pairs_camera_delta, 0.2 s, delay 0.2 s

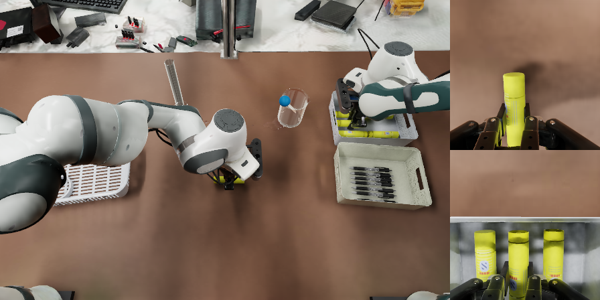R 454 -96 1086, 1 48 88, 4 -88 48, 24. L 14 98 995, 1 48 88, 0 88 -48, 23. Camera 937, -2 -48 -88

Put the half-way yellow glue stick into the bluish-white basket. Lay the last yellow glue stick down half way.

R: position x=+0 y=+0 z=+1 rotation rx=+0.0 ry=+0.1 rz=-0.1 grip=+13 | L: position x=+0 y=+0 z=+0 grip=+24
